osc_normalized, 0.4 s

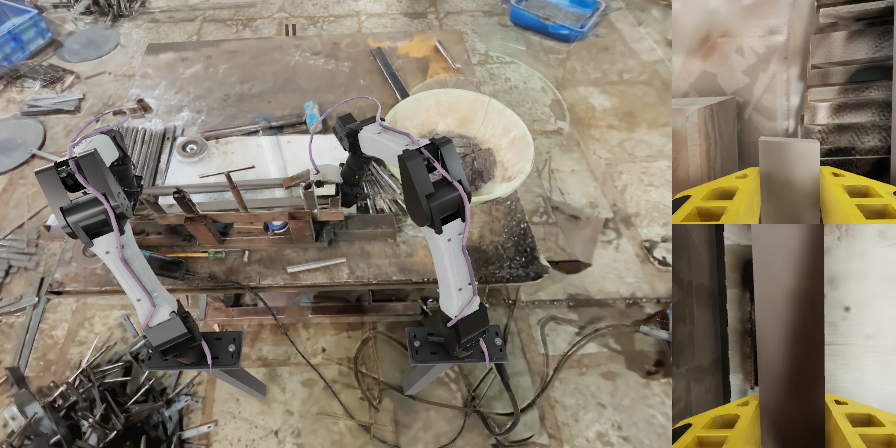R 378 -45 45, -8 33 -94, 100 2 -7, 29. L 365 523 44, -8 32 -94, 100 2 -7, 29. Camera -187 -44 849, 52 1 -85, -2 -100 -3

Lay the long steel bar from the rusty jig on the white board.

[-0.006, -0.008, -0.073, -0.004, 0.004, 0.002, 1.00, -0.004, -0.003, -0.067, -0.006, 0.002, -0.008, 1.00]
